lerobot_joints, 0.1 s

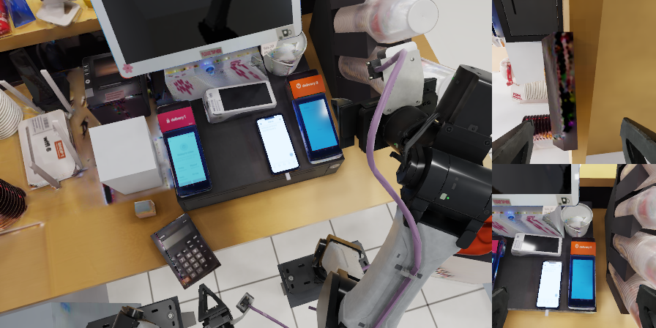R joints -39 66 114 -90 -32 -26, 203 -280 460, 82 2 -56, 2 -100 0, 89. L joints -124 149 61 -83 -46 -83, 29 58 4, 98 17 -11, -11 -1 -99, 61. Camera -26 -26 963, 33 -10 -94, -28 -96 0
{"right_j1.pos": -39.2, "right_j2.pos": 65.8, "right_j3.pos": 114.1, "right_j4.pos": -90.3, "right_j5.pos": -32.1, "right_j6.pos": -25.8, "right_grip.pos": 99, "left_j1.pos": -124.0, "left_j2.pos": 149.0, "left_j3.pos": 61.1, "left_j4.pos": -83.3, "left_j5.pos": -45.9, "left_j6.pos": -83.4, "left_grip.pos": 68}

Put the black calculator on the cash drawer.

{"right_j1.pos": -39.2, "right_j2.pos": 65.8, "right_j3.pos": 114.1, "right_j4.pos": -90.3, "right_j5.pos": -32.1, "right_j6.pos": -25.8, "right_grip.pos": 100, "left_j1.pos": -123.7, "left_j2.pos": 148.8, "left_j3.pos": 61.0, "left_j4.pos": -83.3, "left_j5.pos": -45.9, "left_j6.pos": -83.3, "left_grip.pos": 67}
